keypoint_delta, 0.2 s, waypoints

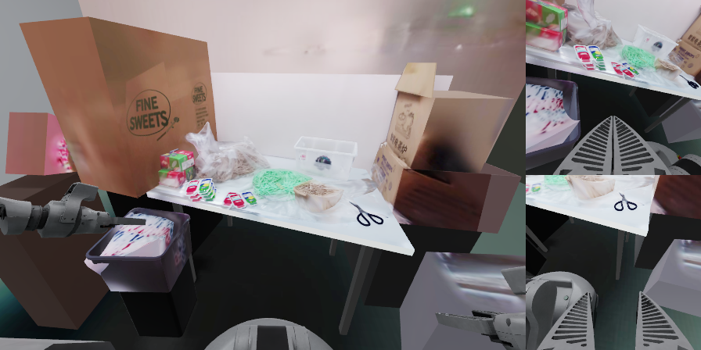R 443 489 284, -4 80 60, 100 0 7, 78. L -399 451 561, 51 57 65, 86 -33 -39, 0. Base. Camera 587, 0 44 90, 100 0 0

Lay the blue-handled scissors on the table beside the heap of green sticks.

R500500500496500500504500500 L500500500500500500500500500 B510500501
